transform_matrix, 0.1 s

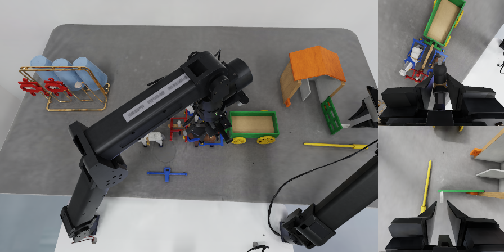R 331 -535 80, 2 37 -93, 99 9 5, 23. L 264 -62 173, 5 -12 -99, -88 -48 1, 28. Camera 3 -16 717, 43 3 -90, 3 -100 -2
right matrix: -0.104 0.994 0.015 0.331 0.923 0.091 0.375 -0.535 0.371 0.053 -0.927 0.080; gripper: 0.023
left matrix: 0.473 -0.879 0.052 0.264 -0.872 -0.476 -0.115 -0.062 0.126 0.009 -0.992 0.173; gripper: 0.028

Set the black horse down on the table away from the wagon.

right matrix: -0.104 0.994 0.015 0.331 0.923 0.091 0.375 -0.534 0.372 0.053 -0.927 0.080
left matrix: 0.524 -0.847 0.085 0.258 -0.839 -0.531 -0.121 -0.076 0.147 -0.008 -0.989 0.171; gripper: 0.017
